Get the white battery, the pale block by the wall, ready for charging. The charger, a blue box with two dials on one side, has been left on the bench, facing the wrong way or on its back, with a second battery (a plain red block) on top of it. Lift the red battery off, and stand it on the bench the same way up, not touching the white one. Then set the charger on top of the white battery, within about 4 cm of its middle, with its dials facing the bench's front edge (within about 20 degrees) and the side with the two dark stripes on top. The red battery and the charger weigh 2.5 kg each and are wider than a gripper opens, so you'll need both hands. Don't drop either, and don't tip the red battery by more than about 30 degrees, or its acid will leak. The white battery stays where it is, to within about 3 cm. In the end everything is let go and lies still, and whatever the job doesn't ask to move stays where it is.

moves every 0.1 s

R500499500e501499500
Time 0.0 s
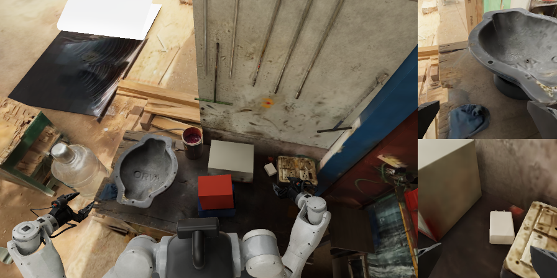C559 R586802368465557575591500542080e570789257 L364767335537557574588503453080e389753230

R499496502501498499500e506498501
R498491504502495497500e512495502
R497486506502492495500e519491503
R495482507503489494500e525487504
R493479508503487493500e529483506
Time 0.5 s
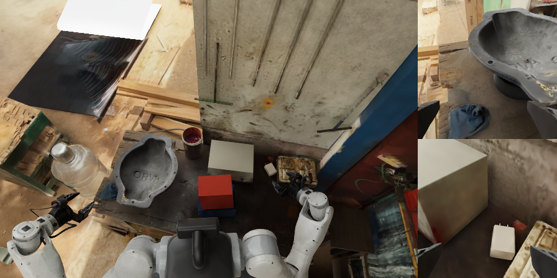C559 R584795371459556572584492553080e577785258 L364767335537557574588503453080e389753230

R492478507503485492500e533479507
R489475507504483491500e536475509
R486474506503481490500e537470511
R483474505502479489500e538464514
R482474504502478489500e538459516
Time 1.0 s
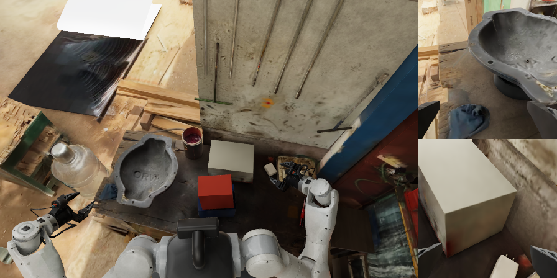C559 R577784374447558562563478574080e593773263 L364767335537557574588503453080e389753230

R479474502501478489500e536454518
R477476499500477488500e533449520
R476477496499476488500e529445522
R475479495498477489500e524442525
R474481494498477489500e518439527
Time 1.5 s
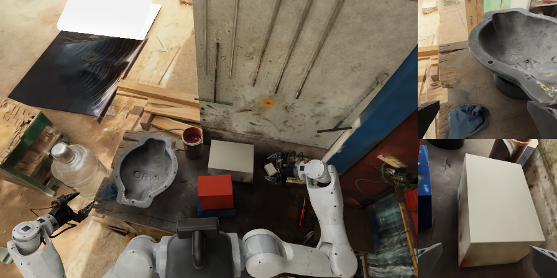C559 R562770372435568535519470593080e608746274 L364767335537557574588503453080e389753230

R474483491496477489500e512437529
R474486489495477489500e505436530
R474486490495478489500e499437531
R473492487493479490500e492439532
R474491488494481490500e486440530
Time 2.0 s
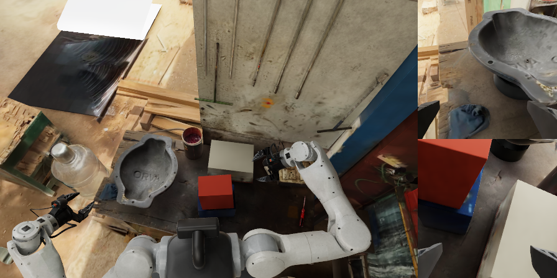C559 R547763366438579503477479595080e609716289 L364767335537557574588503453080e389753230

R476487491495482490500e480442529
R476490490495483491500e475446529
R477495489494485491500e471451527
R478495490494486492500e468456525
R479496491494487493500e466461523
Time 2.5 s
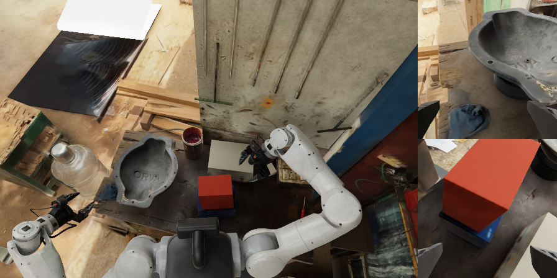C559 R535758360450584479450492586080e597692301 L364767335537557574588503453080e389753230

R481499492495489493500e465466521
R482500493496490493500e466471518
R484500493496491494500e468476516
R486501494496493495500e471481513
R488502495497494496500e474485511
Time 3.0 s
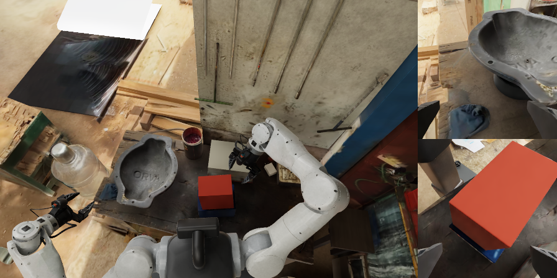C559 R526758357461586466436502577080e582679309 L364767335537557574588503453080e389753230

R491502496498495496500e479488508
R494501498498497497500e484492506
R496500499e490496504
Re496498501
hold
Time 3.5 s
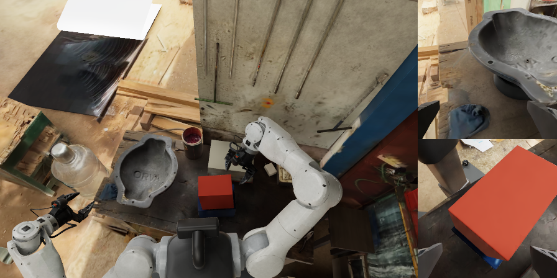C559 R523758356465586462434506575080e576676311 L364767335537557574588503453080e389753230

hold
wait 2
L501498502e499500501
L505493509502501500500e497499503
L511484519505503500500e493498507
L518477528507505500500e490497511
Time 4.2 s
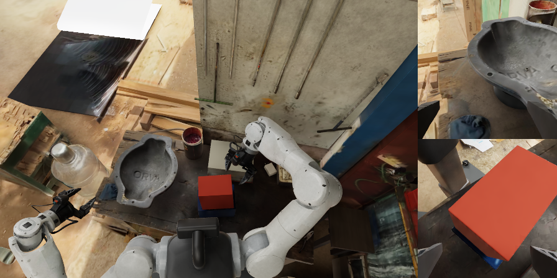C559 R523758356465586462434506575080e576676311 L367762340539553575587505451080e387752232

L525470534508506500500e487496515
L533464538509507499500e486494518
L541458541511509498500e484492521
L549455541511510497500e483490524
L556452539510511497500e482488527
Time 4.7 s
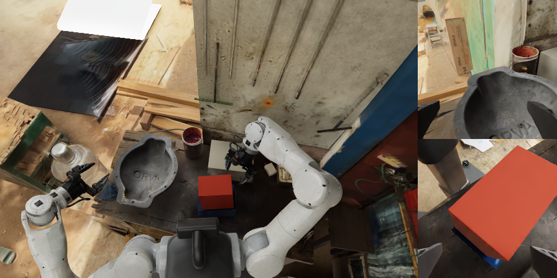C559 R523758356465586462434506575080e576676311 L387741360552536577580511441080e379748243

L563451534509511497500e482485530
L570451529508512496500e483482531
L576454523505513496500e484478533
L579460516503513496500e486475534
L581466508501512497500e489473533
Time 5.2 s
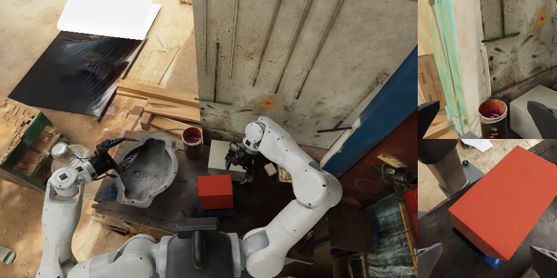C559 R523758356465586462434506575080e576676311 L424717372570523568567511427080e372737259

L582474501497512498500e491470532
L582483494495512499500e494466533
L578493488493510502500e497465530
L574505482490509504500e501464529
L569515478489508506500e504462527
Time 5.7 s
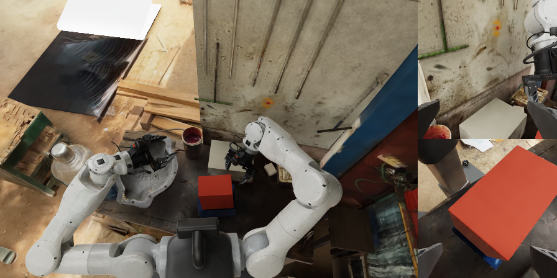C559 R523758356465586462434506575080e576676311 L464712367580531551553500415080e370720275

L560523474488506509500e507460524
L551531471487504512500e510461521
L541538470487503514500e512462519
L532543469487502515500e514463516
L521545469488501516500e516465513
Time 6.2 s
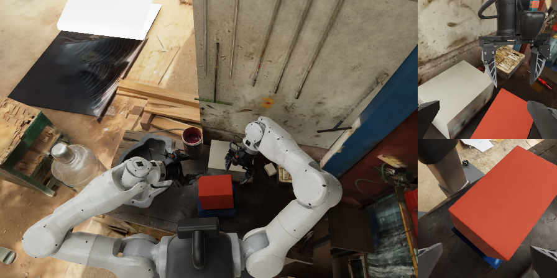C559 R523758356465586462434506575080e576676311 L486730353573558536551490414080e376700285

L512546469489500517500e517467510
L504545471490499518500e517470508
L497542472491498518500e517473507
L492537475492498516500e516476504
L489532478494498514500e515479502
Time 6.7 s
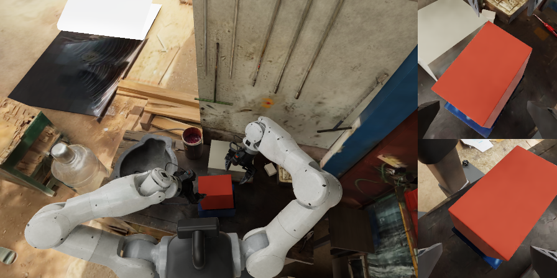C559 R523758356465586462434506575080e576676311 L486751339551582526556491418080e384686289

L487527482495498513500e513483501
L488521485496499511500e511486502
L491514490497499508500e508490501
L494508494498499505500e505494500
L497503498e502498500
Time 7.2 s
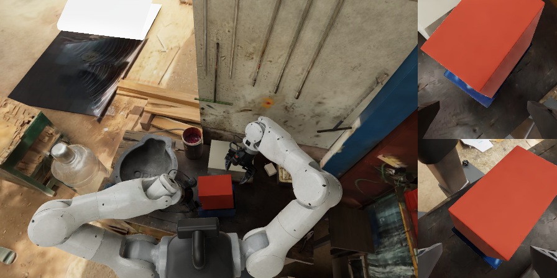C559 R523758356465586462434506575080e576676312 L482759333538590522559495420080e389681290

hold
hold
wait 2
R500504503500499500500 L502505504500500499500
R500508507 L504508508501499499500
R500507505 L503506505
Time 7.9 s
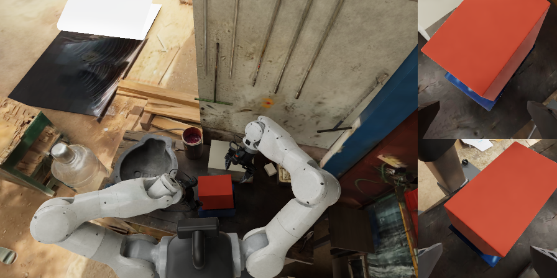C559 R523759357465586462433506574080e575677313 L483761335538590523560495420080e389681292

R499508501 L502507505
R497511500e490496504 L504510507
R497513498e488496505 L505513507500500499500
R498512497499499498500 L505511506
R496511496 L505511504e508496509
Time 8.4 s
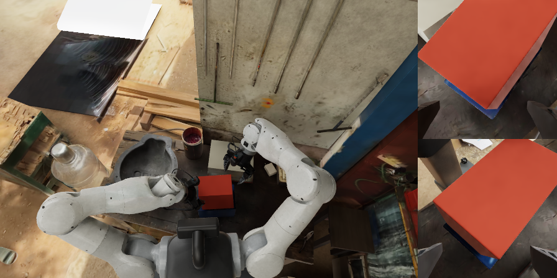C559 R522764358465586463433505574080e572676315 L485766338539589524560495420080e392681297

R496512495 L505510504
R496511494 L504510504
R497510494500499499500 L504509503
R497509495 L503508503499500500500
R498506496e493496500 L502505503
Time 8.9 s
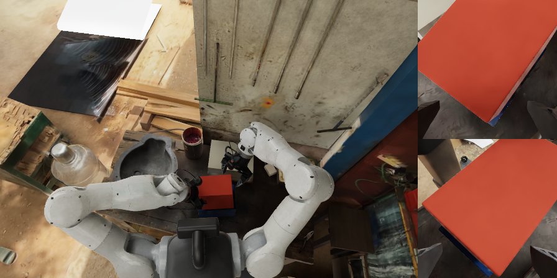C559 R520769356466586463433505574080e570676316 L487770339539589523560495420080e395679301

R499506496e493496500 L503504502
R498506496 L503505502499500501500
R498506496500500499500 L503505503
R498506496 L503505503
R499505496 L503504502
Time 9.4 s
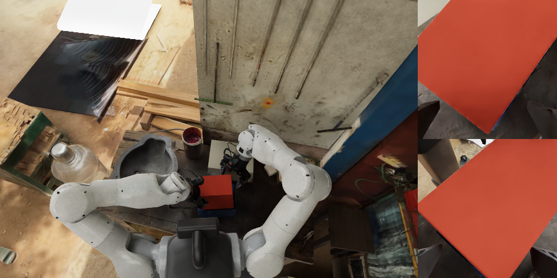C559 R519771355466587463433506574080e568675316 L488772340538590522560494420080e398679304

R499505496500499499500 L502504502
R499505496 L502503503
R499505496 L502503503
R499504497 L502503502
R499504497 L501503502
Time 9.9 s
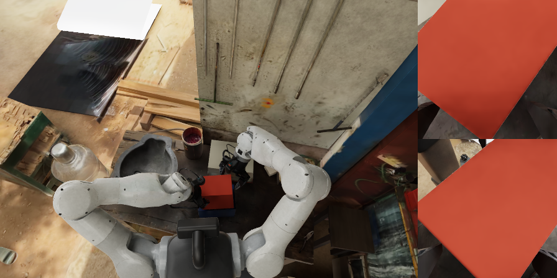C559 R518772354467587463433506574080e568675317 L489774341538590522560495420080e399679306

R499505497500500499500 L501503502500500501500
R499505497 L502504502
R499504496 L503503502
R499505496 L502503502
R499505497500499499500 L502503503
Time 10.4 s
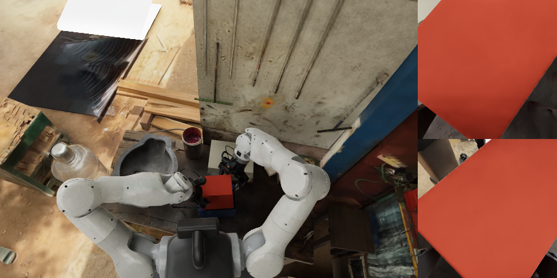C559 R517774354468587464433506574080e567675317 L490776342537590522560495420080e401679308

R499504497500499499493 L501502502500499500493
R500503498500500499493 L501502501499499500493
R500502498500500499486 L501501501500500500486
R500501498500500500486 L500500501500500500486
R500501498500499500486 L500500500500500500486
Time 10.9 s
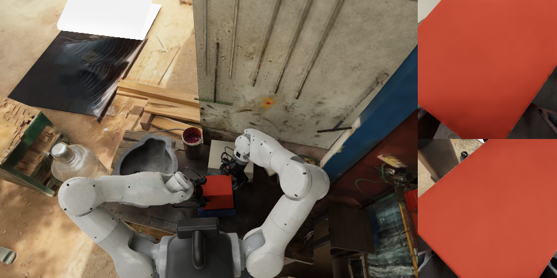C559 R517775353469588464433506574063e567675317 L490776342536591522560495420065e402679308

R499500499500500500486 L500500500500500500486
R499500499500500500486 L501500500500500500486
R499500499499500501486 L501500500500500500493
R498500498499499501486 L501500501500500499493
R497500498499499501486 L501500501500500499493
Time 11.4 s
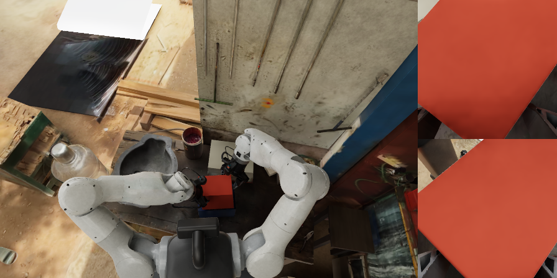C559 R518775354469588464433506574056e567675317 L490776342536591521560495420064e402679308

R497500497500500501486
R497500497500500501493
R497500497499500501493
R497500497499499501493
R497500497
R497500497
R497500497
R496499498 L502497503
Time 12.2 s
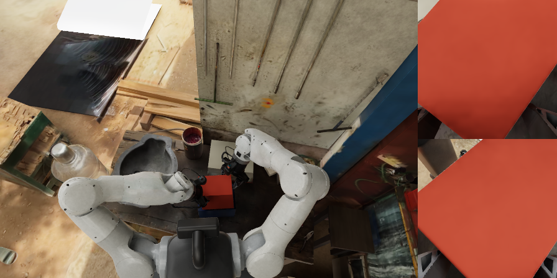C559 R518775354469588465433506574054e567675317 L490776342536591521560494420063e402679308

R495498499 L504495504501500498490
R493497498500500502490 L505494506502500498490
R492497497 L506492507503499497490
R490494497500500503490 L507489509503499497490
R488492497500499504490 L509486510504499496490
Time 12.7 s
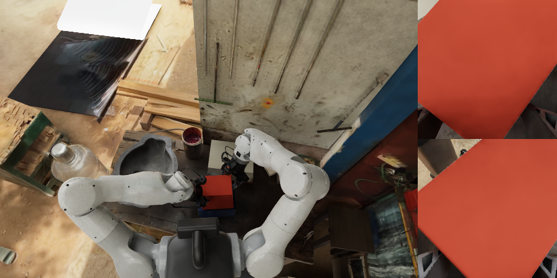C559 R518775354469588465433506574053e567675317 L490776342536591521560494421062e402679308

R489488497500499505490 L511481511504500496490
R489484497499499505490 L512476512504500496490
R488486497499499505490 L512478512504499496490
R491486498500500505490 L515479512505500496490
R494485497500501505490 L518477512505501496490
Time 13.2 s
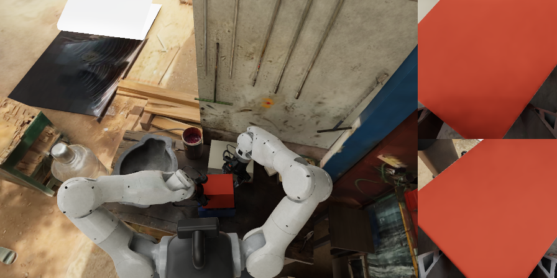C559 R520771354469588465433506574052e569674315 L491772342535591521560495420061e403677307

R495484496500502506490 L519475513504502496490
R493487496500502506490 L517478511504502496490
R495489495500502506490 L519480511504502496490
R498490494499504506490 L522481510503504497490
R500489494499505506490 L524480511503505496490
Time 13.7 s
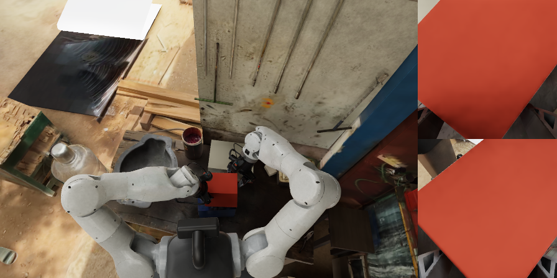C559 R524768353465587466437504577052e573674311 L494769343534592519556496417060e406675308

R500489494500505506490 L525480510503505496490
R500489495500504506490 L525481510503504496490
R500490495500504506490 L526483509503504496490
R500492495501504506490 L526484508503505496490
R501492495501504506490 L527485507503505496490
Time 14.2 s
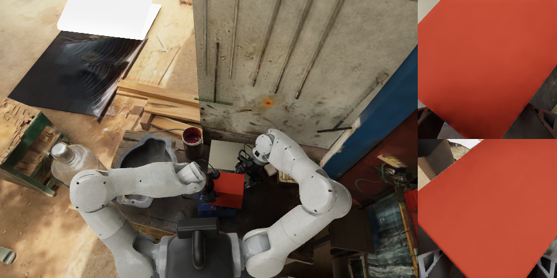C559 R531767351459586470444503583051e579674304 L501766344534593516548498412060e413674311

R501492495501504506490 L527485507503504495490
R500492495501504505490 L527485507502505495490
R500493496501504505490e506499487 L527485506502505496490
R497493497501503505490 L525485506502503495490e513494500
R497493497501502506490 L525486505502503495490
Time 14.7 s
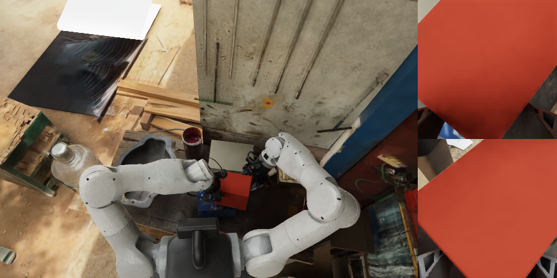C559 R538766350456586473451502587051e583675299 L507765344533593513541498409060e419673314

R499493497501503506490 L527486505503503495490
R500494497501503505490 L529487504503504494490
R500494497501502505490 L529487504502504494490
R501494497501502505490 L530487503501504495490
R501494497501503505490 L530486503501504495490e517495500
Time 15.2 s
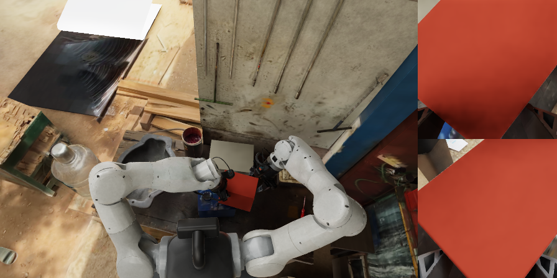C559 R545767348454585476456502590051e587676294 L514765345533594512536499407059e425673316

R498494498502502505490 L527486503502503494490e514494498
R497494499502501505490 L527487502502503494490
R499494499502502505490e500498492 L529488502502503494490
R501495498502502505490e500498492 L531487502501503494490
R501494499502502505490 L531487502501503494490
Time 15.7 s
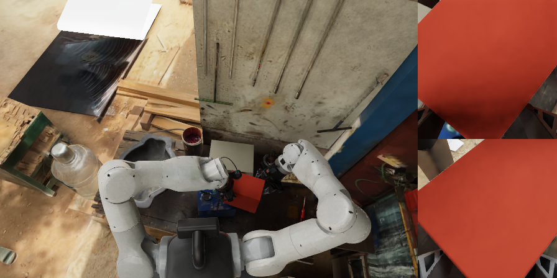C559 R552767346452585478460501592051e588676290 L521766344533594510531499405059e432672317

R500494500502502505490 L531487502501503494490
R500494499502502505490 L531487501501504494490e516496498
R498494500502502505490 L528487501501503494490e515495496
R498496501502501505490 L528488501502503494490
R499497501502501505490 L530490501502503494490
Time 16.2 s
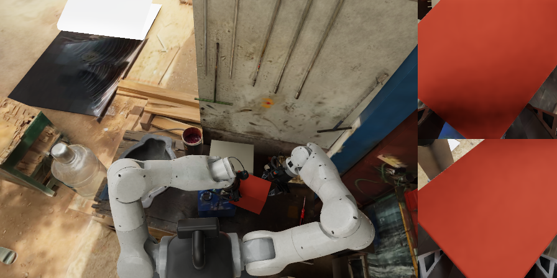C559 R557768345451585480464501593051e590677287 L526766344532594509527500404059e439671317

R500498500502502505490e499499497 L532491500501503493490
R501498500502502505490e498498498 L532491499501503493490
R500498501502502505490 L532490500501502493490e516499498
R500498502502502505490 L532490500501502494490e517498497
R495497503502501505490 L527489501501502494490
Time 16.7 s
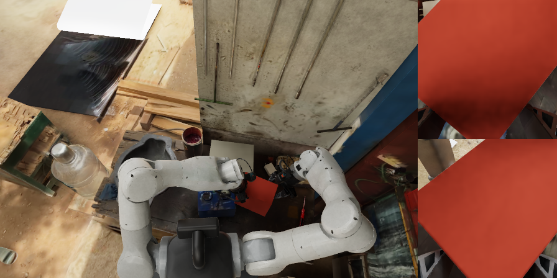C559 R565770343449584482468501595050e591677286 L534769344532594508524500403058e447673318

R494498504502500505490 L526491500501502493490
R496501503502500505490 L528494499500501493490
R498503502502500504490 L530496497500501493490
R497504502502500505490e501502502 L530496498500501493490
R497504503503500505490e502502503 L530495499501501494490
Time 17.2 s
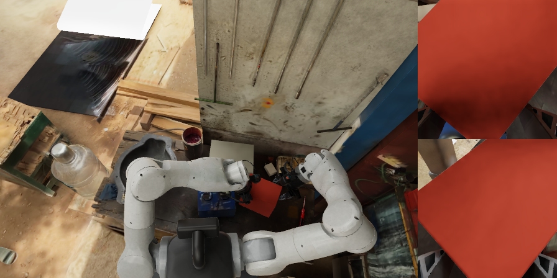C559 R570773342449584483469500595050e592678286 L538772343532594508523500403058e452674319

R498504503502500504490 L530495498500501493490e514503500
R495501504502500505490 L528492499500501493490
R493503504502500505490 L526494499500501493490
R493506503502500505490 L526497498500501493490
R494508503502499505490 L527499498500501493490
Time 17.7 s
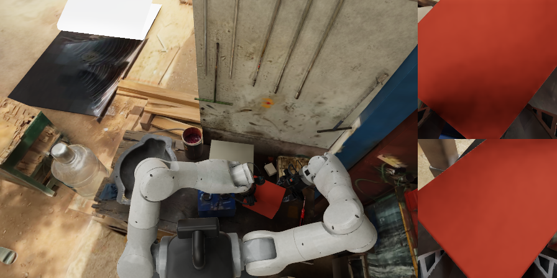C559 R575778341449584483469500595050e594681287 L544776343532594507522500402057e458677320

R494507504502499505490 L527499498500500493490
R493507504502500505490 L527499499500500493490e505512510
R493508504502500505490e511514497 L527499499500500493490e504514511
R490504504502500505490e511513495 L525495498500500493490
R488505505503500505490 L523495498500500493490
